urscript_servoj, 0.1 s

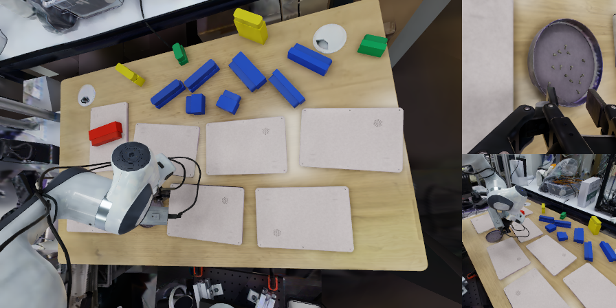R joints -1 14 23 -139 41 134 -17, 363 261 56, -35 45 -82, 2 88 47, 37. Camera 459 -199 700, 9 28 -95, 7 -96 -28
servoj([-0.0139, 0.2529, 0.4001, -2.4186, 0.7116, 2.3437, -0.2932])
rq_move(148)

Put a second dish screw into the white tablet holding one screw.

servoj([0.0891, 0.1068, 0.4788, -2.5544, 0.6074, 2.5421, -0.3933])
rq_move(147)
